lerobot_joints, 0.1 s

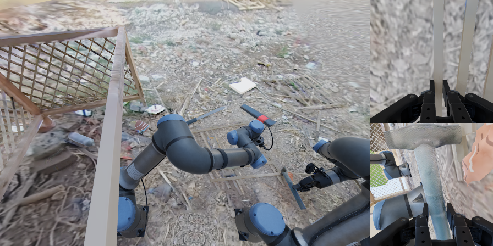R joints -143 -126 -100 -114 112 -71, 168 -582 51, -23 92 -32, -12 -35 -93, 29. L joints 22 -44 73 -119 -90 9, 399 -342 15, 0 -1 -100, -98 -21 0, 14. Camera -102 22 920, 65 3 -76, 3 -100 -1
{"right_j1.pos": -142.8, "right_j2.pos": -125.8, "right_j3.pos": -100.2, "right_j4.pos": -114.2, "right_j5.pos": 112.3, "right_j6.pos": -71.5, "right_grip.pos": 34, "left_j1.pos": 21.6, "left_j2.pos": -44.4, "left_j3.pos": 72.6, "left_j4.pos": -118.5, "left_j5.pos": -89.9, "left_j6.pos": 8.8, "left_grip.pos": 16}

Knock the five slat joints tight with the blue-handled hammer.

{"right_j1.pos": -140.5, "right_j2.pos": -121.1, "right_j3.pos": -101.0, "right_j4.pos": -116.7, "right_j5.pos": 114.2, "right_j6.pos": -70.2, "right_grip.pos": 0, "left_j1.pos": 21.6, "left_j2.pos": -44.4, "left_j3.pos": 72.6, "left_j4.pos": -118.5, "left_j5.pos": -89.9, "left_j6.pos": 8.8, "left_grip.pos": 0}
